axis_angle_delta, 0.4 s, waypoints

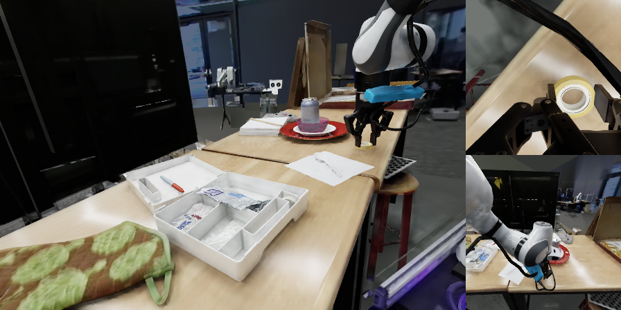R 359 -122 21, 1 0 -100, 45 89 0, 44. Camera -55 579 286, 82 -46 -35, -52 -85 -10

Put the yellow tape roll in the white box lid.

position: 0.1 -0.2 4.2; rotation: 0.27 0.83 0.49 0.6; gripper: 0.4
